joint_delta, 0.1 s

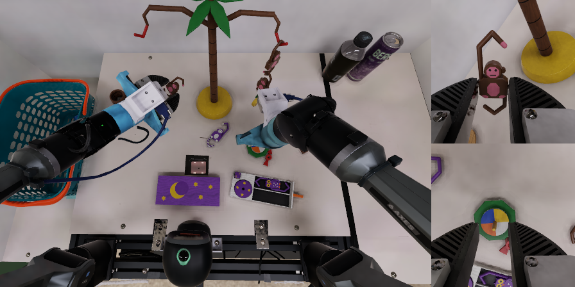R joints 26 92 -61 -4 52 21, 299 -150 76, 19 3 -98, 17 -99 0, 31. L joints -16 95 -45 53 -21 -6, 419 102 125, 72 -49 -50, -70 -52 -49, 30. Camera 140 -27 583, 28 1 -96, 1 -100 -1

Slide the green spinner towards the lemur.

R499506500509505493499 L654500463658255243496
